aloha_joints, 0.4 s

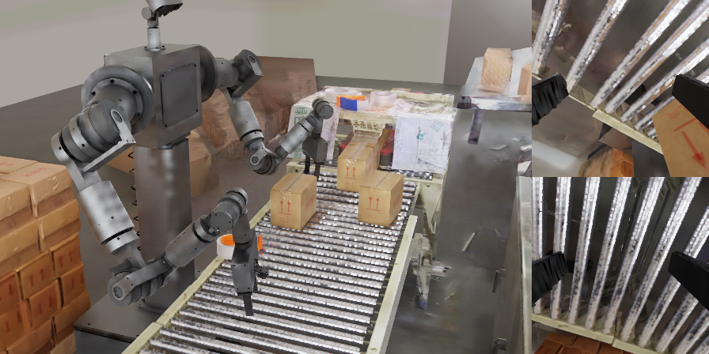R joints 123 -62 -77 -97 20 130 -10, 455 -458 104, 8 12 -99, 26 -96 -10, 96. L joints 50 98 -112 -109 45 141 -7, 343 523 107, -8 -1 -100, 61 -79 -4, 96. Camera 937 -1678 925, -32 88 -34, 94 34 0
[0.877, 1.718, -1.948, -1.902, 0.783, 2.468, -0.125, 1.00, 2.142, -1.089, -1.337, -1.699, 0.348, 2.277, -0.182, 1.00]

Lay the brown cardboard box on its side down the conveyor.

[0.877, 1.718, -1.948, -1.902, 0.783, 2.468, -0.125, 1.00, 2.177, -1.178, -1.593, -1.531, 0.644, 1.958, -0.316, 1.00]
